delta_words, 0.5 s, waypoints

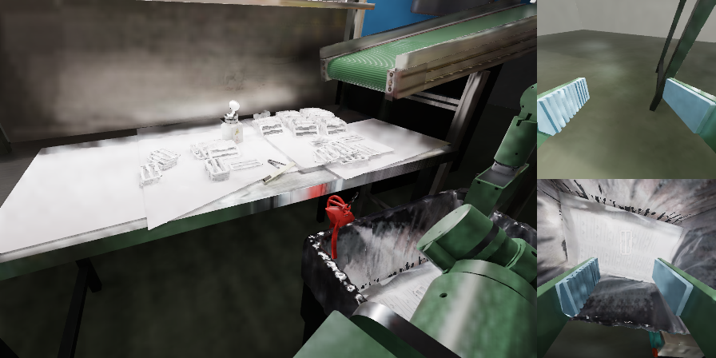R 442 377 421, 0 100 0, 81 0 59, 60. L -561 633 -43, -65 35 68, 72 -3 70, 86. Base. Head -44 30. Camera 329, 0 50 86, 100 0 0

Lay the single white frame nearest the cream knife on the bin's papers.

done
